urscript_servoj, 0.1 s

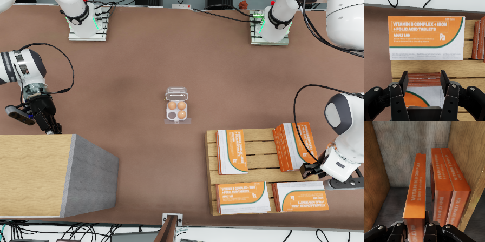R joints 6 16 -6 -128 144 117 -69, 711 -402 299, 85 52 2, 2 1 -100, 25. L joints -13 41 17 -74 -13 127 0, 804 504 236, 26 1 -97, 5 -100 0, 57. Camera 876 35 1040, -32 0 -95, -2 100 0
servoj([0.1028, 0.2859, -0.1108, -2.2405, 2.5152, 2.0361, -1.2118]) # right
rq_move(184) # right
servoj([-0.2272, 0.7088, 0.2969, -1.2888, -0.2193, 2.2178, 0.0042]) # left
rq_move(91) # left

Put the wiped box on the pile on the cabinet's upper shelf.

servoj([0.1022, 0.2803, -0.1122, -2.2504, 2.5135, 2.0316, -1.2140]) # right
rq_move(255) # right
rq_move(90) # left
